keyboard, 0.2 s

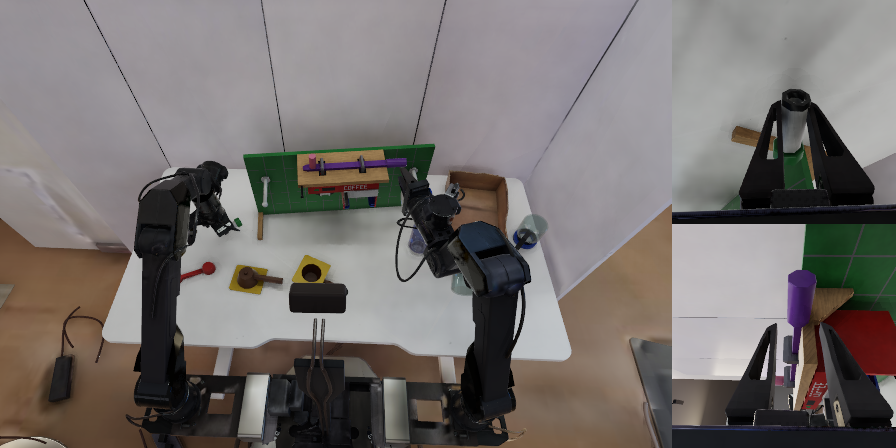R 161 733 645, -32 -1 95, 1 100 2, 34. L -320 935 626, 3 99 14, -62 -9 78, 20. Camera 992, 0 82 57, 100 0 0

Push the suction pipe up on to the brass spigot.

L> d35 r9 s8 i7 e16 j5 x20
